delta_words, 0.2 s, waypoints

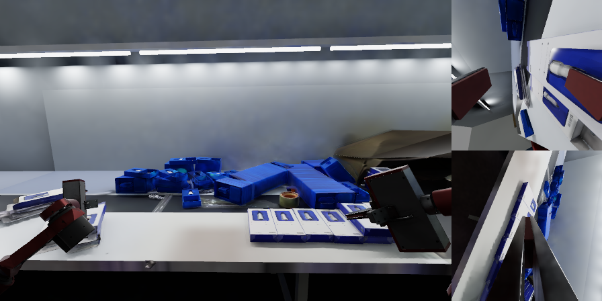R 310 256 492, -50 50 71, -29 -87 40, 0. L -505 320 710, -38 35 86, 14 94 -32, 91. Base. Camera 432, 0 18 98, 100 1 0

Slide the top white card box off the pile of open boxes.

R right 0 L up 1 near 1 tipaway 0 open 1 B500500500
